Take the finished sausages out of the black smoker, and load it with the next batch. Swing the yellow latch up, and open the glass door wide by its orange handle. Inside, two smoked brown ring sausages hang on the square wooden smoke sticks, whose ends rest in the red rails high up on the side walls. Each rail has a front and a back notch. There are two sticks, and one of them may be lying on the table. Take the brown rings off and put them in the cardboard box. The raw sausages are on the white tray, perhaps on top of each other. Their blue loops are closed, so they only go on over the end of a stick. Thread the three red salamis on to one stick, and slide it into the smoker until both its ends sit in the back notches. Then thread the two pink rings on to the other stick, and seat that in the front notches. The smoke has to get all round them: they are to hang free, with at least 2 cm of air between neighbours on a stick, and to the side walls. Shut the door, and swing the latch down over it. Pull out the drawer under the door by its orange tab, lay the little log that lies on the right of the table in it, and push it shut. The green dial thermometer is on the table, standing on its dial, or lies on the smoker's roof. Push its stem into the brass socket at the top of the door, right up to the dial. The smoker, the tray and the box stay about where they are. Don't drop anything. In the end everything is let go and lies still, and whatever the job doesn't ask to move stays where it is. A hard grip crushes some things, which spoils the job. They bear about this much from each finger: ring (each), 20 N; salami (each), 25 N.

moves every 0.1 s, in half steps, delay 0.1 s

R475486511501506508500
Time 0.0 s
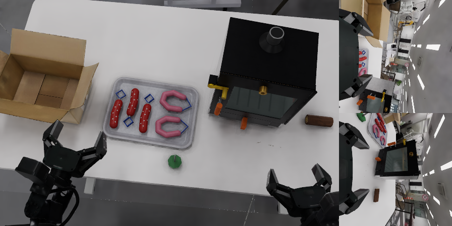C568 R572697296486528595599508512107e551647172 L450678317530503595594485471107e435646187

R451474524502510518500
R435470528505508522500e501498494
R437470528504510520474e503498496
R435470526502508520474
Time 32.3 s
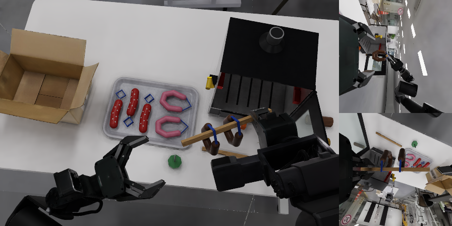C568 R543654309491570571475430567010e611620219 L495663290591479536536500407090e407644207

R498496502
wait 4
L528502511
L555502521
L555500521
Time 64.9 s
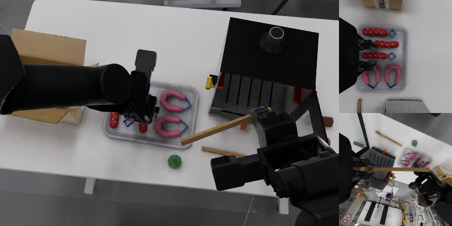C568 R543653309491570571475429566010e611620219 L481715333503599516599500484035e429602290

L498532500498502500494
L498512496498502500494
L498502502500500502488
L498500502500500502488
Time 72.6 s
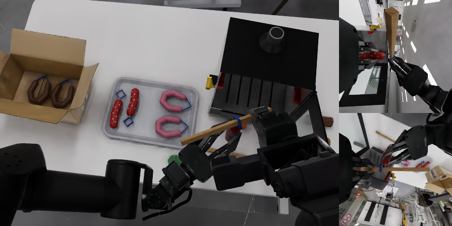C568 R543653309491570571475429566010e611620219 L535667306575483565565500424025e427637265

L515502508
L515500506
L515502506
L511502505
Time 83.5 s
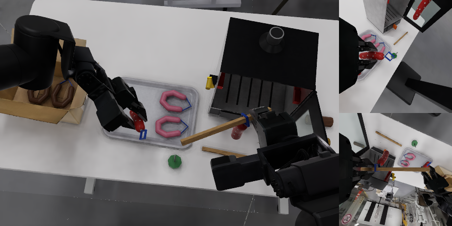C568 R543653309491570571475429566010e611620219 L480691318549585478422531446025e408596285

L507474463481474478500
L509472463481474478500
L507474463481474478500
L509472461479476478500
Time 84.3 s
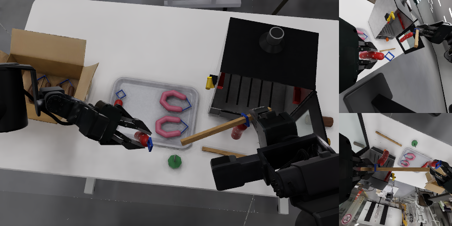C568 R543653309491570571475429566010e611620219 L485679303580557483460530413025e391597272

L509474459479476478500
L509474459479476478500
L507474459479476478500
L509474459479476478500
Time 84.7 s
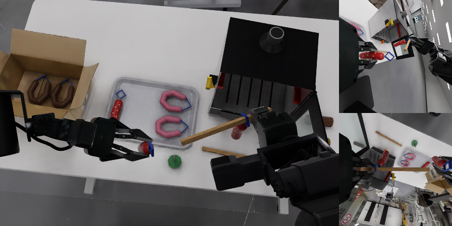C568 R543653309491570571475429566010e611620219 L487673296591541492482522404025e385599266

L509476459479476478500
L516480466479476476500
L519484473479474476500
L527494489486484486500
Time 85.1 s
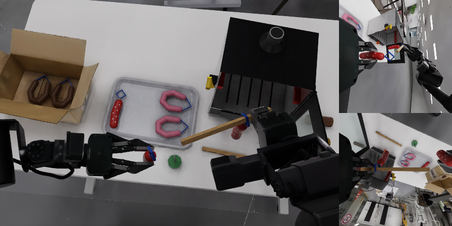C568 R543653309491570571475429566010e611620219 L490668290597525506504509400025e383601261

L530500498491494493500
L529498508495496495500
L521500507
L517498506500498498500
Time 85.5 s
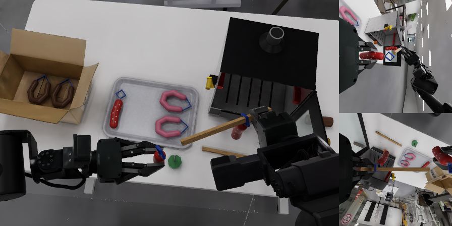C568 R543653309491570571475429566010e611620219 L495667290597520511510502401025e385604262

L515498508498496498500
L515500506
L517498506500498496500
L517498506
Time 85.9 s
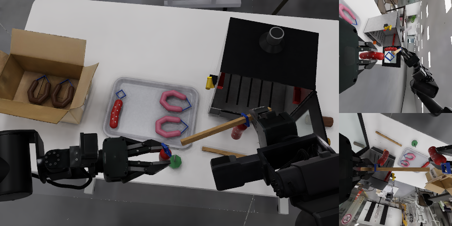C568 R543653309491570571475429566010e611620219 L498667291597519512513501401025e386605263

L509500505
L502498504
hold
hold
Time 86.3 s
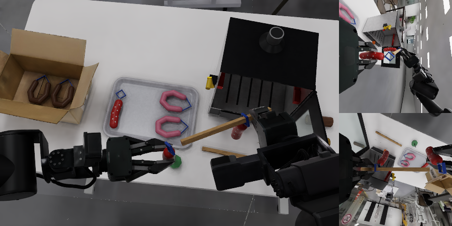C568 R543653309491570571475429566010e611620219 L500667292598518513513500401025e388607265

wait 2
L508498503500512498500
L517498506500524496500
L520496516501526496500
L520498514504526498500
L530498516504514498500
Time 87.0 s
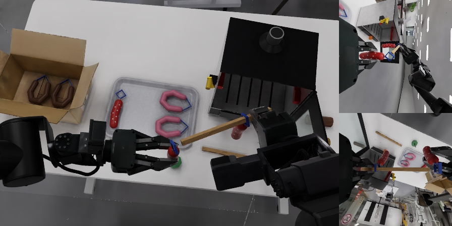C568 R543653309491570571475429566010e611620219 L502667292599516496496499400025e392608268

L539498521
L551498520
L559500523
L564498524
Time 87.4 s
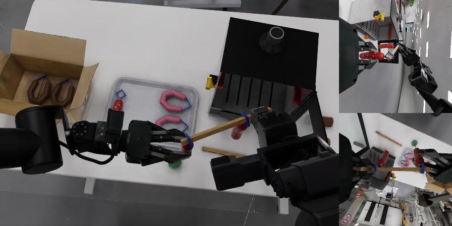C568 R543653309491570571475429566010e611620219 L511667296599515493493500400025e399610273

L562498525
L560502525
L560506525
L536506514500502502520
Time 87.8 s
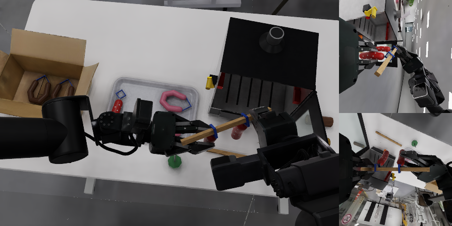C568 R543653309491570571475429566010e611620219 L523668301599515493493501400025e408613278

L512504500500502502520
L498502502500500500514
hold
hold
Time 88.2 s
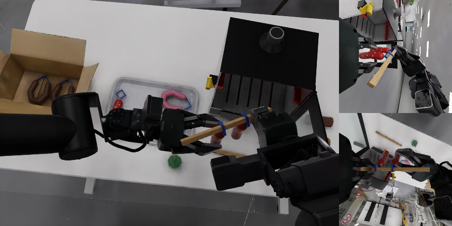C568 R543653309491570571475429566010e611620219 L526668302599515492492500400044e411614279

hold
hold
L471498496
L442496489
L426500485
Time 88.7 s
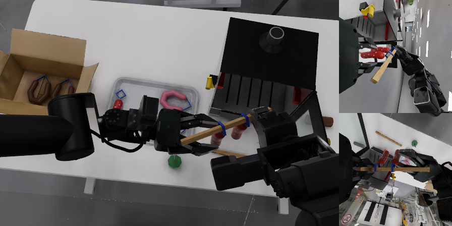C568 R543653309491570571475429566010e611620219 L523668301599515492492501400044e409613278

L454498490
L456500485499496504500
L443498477499494506500
L429502477497492508500
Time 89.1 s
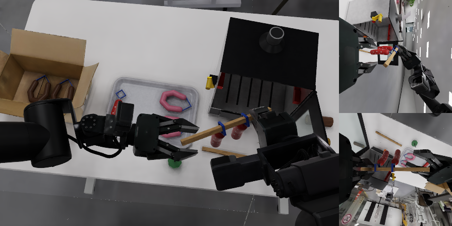C568 R543653309491570571475429566010e611620219 L513667299599515493493500400044e401611275

L444504487492484515500
L455508496489476522500
L465508508487474522500
L468512522487474522500
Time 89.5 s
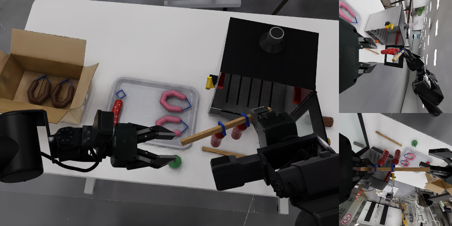C568 R543653309491570571475429566010e611620219 L500670297596529506508493401044e389603268

L473514526489474524500
L473516528489474524500
L473516528489476522500
L473518530489476524500
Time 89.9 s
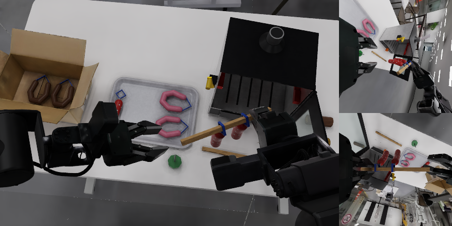C568 R543653309491570571475429566010e611620219 L494674303586546521530487405044e385598265

L475516529489476524500
L478512531489474522500
L476514531489474524500
L477516529489476524500
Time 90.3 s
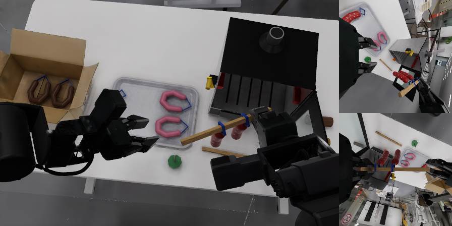C568 R543653309491570571475429566010e611620219 L488679308573561531548486414044e384595266

L480514531491476521500
L478514531491476521500
L476516533489476524500e526486533
L476516535489476524500e531486536
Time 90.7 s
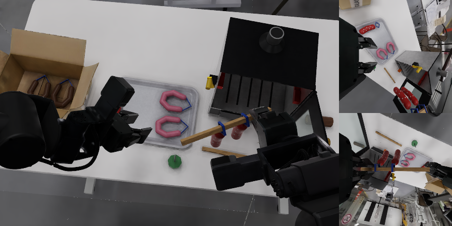C568 R543653309491570571475429566010e611620219 L482684315551577537569489428044e388593270

L476518533489476524500
L474520532489476524500
L476518533489476524500
L476516535489474524500
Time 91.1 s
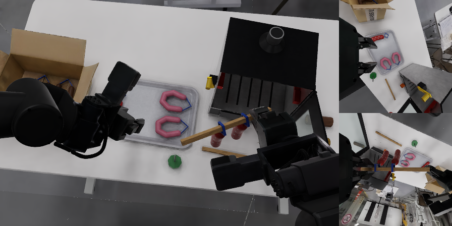C568 R543653309491570571475429566010e611620219 L476689321529588537582496444044e395592277

L476516535491476523500
L476518533489476524500
L476520533489474524500
L476520535489474524500
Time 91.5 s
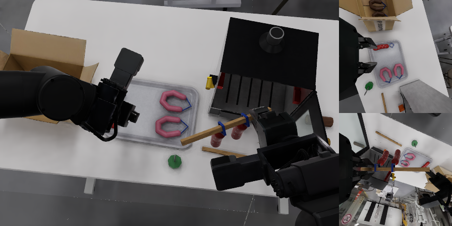C568 R543653309491570571475429566010e611620219 L470693327506595532592508461044e404592283

L479526527489476524500
L481528523489476526500
L488532514492484517500
L493532509497492508500
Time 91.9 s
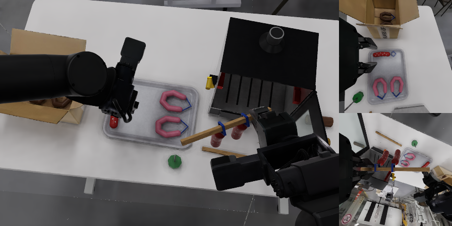C568 R543653309491570571475429566010e611620219 L465698333485596523595521477044e415595288

L490532501497494504500
L492524501497496504500
L494520501
L496516500498498502500
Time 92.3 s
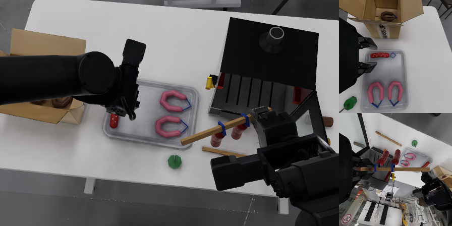C568 R543653309491570571475429566010e611620219 L464703334480596521595524480044e420598289

L494516499498496502500
L494516501499496504500
L494518501
L498510500
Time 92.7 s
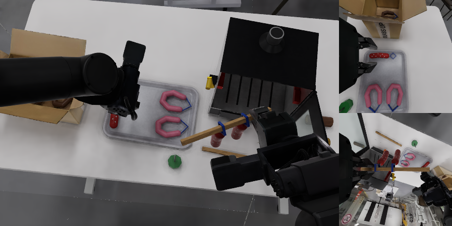C568 R543653309491570571475429566010e611620219 L463706334478596520595525482044e422599289

L498504498
hold
hold
L490530503504500500500
L485560508508498499500
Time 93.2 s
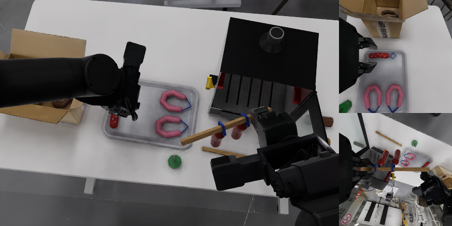C568 R543653309491570571475429566010e611620219 L463707335478595520595526482044e423601289

L484556500
L488544500
L489542509502500500500
L490528503502500502494
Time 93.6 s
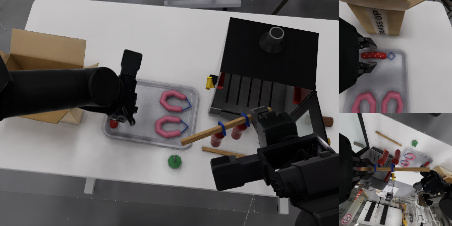C568 R543653309491570571475429566010e611620219 L461716336479595523595525484044e425605288

L496510497500500502494
L500502500500500500488
L500500500500500500488
L500500500500500500488
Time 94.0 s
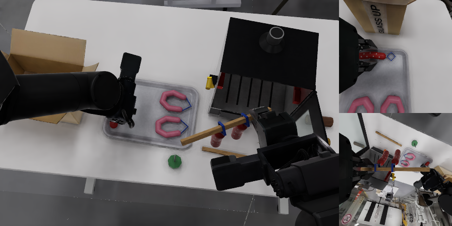C568 R543653309491570571475429566010e611620219 L460719337478595523595526484033e426607288

L500500500500500500488
L500500500500500500488
L500500500500500500489
L500500500500500500494
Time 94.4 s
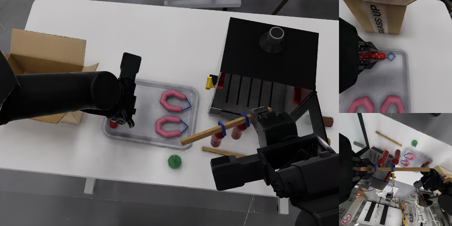C568 R543653309491570571475429566010e611620219 L460719337478595523595526484025e426607288

L500500500500500500494
L505458493503504496494
L511414489507506493504
L517416492518510484500
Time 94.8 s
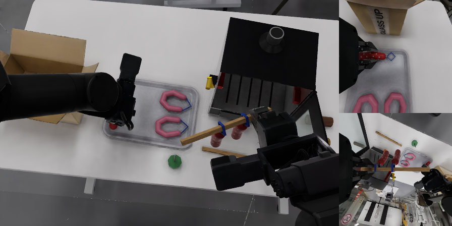C568 R543653309491570571475429566010e611620219 L460715335479595525595525483025e422605287

L521440487525516477500
L518460464521518475500
L519466459523518477500
L519468457523518477500
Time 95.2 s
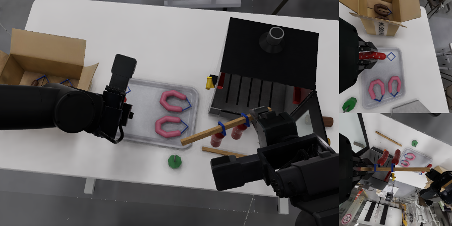C568 R543653309491570571475429566010e611620219 L465702332498590543596514475025e406599282

L520472451521518477500
L518472453521518477500
L518474451521518477500
L516474452522516479500
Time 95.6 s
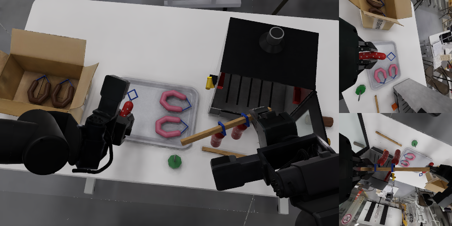C568 R543653309491570571475429566010e611620219 L470695324520579558593504462025e395599275

L518474451520516479500
L518474451519518477500
L516474454521518477500
L514476454522516479500
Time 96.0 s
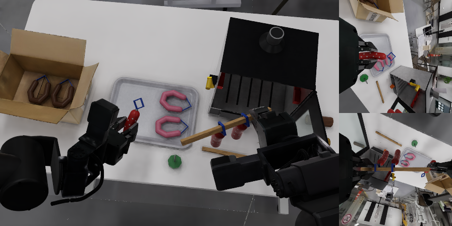C568 R543653309491570571475429566010e611620219 L475688315541563566586496450025e388601267

L516476454522516479500
L516476454521518477500
L514478454522518479500
L513480456522516479500
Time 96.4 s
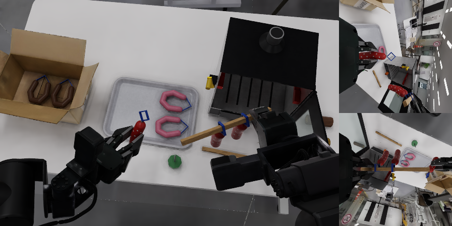C568 R543653309491570571475429566010e611620219 L480680307560541569578493437025e386605262

L517478458522516479500
L519478455522518479500
L519474457522518479500
L519474459524518479500
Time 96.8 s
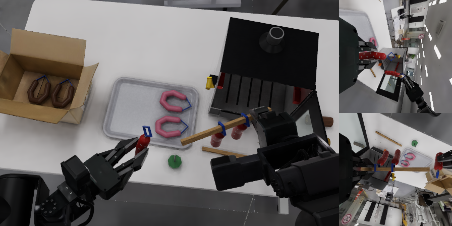C568 R543653309491570571475429566010e611620219 L484674297574518565567493426025e387611260

L521472461524516479500
L524478469524516479500
L529480476523518477500
L532492496514512484500
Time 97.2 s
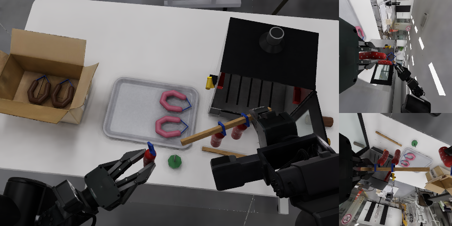C568 R543653309491570571475429566010e611620219 L489668290583494556555497417025e392618261

L532500510507504493500
L528498511505502495500
L521498507503504496500
L517500506
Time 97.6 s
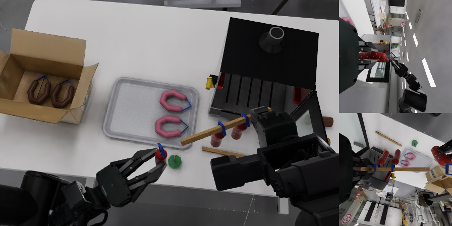C568 R543653309491570571475429566010e611620219 L495667290585486551551498414025e398623262

L515500508504500498500
L515498508
L513498506504502498500
L513498506
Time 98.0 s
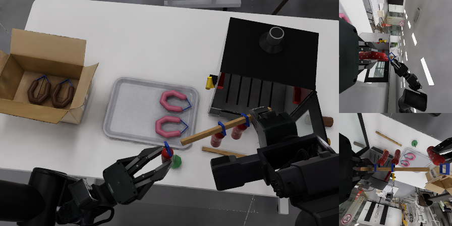C568 R543653309491570571475429566010e611620219 L498667291585484550550499414025e401624263

L509498505
L504498503
L500500504
L500500504
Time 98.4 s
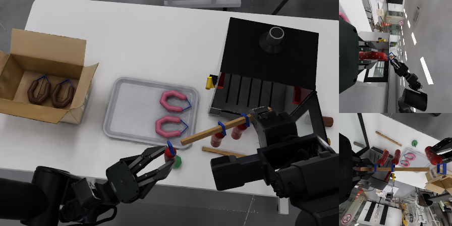C568 R543653309491570571475429566010e611620219 L499667292585483549550499413025e402625264

hold
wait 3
L513500506502500498500
L524502511501500496500
L534502512
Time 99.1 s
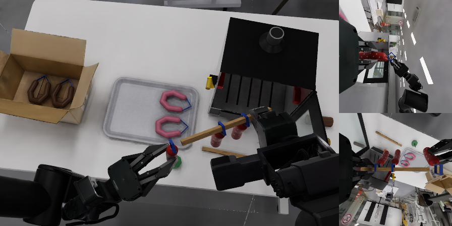C568 R543653309491570571475429566010e611620219 L501667293585482549550500413025e404626264

L540502511
L553506518
L559508523
L538504513502500500520
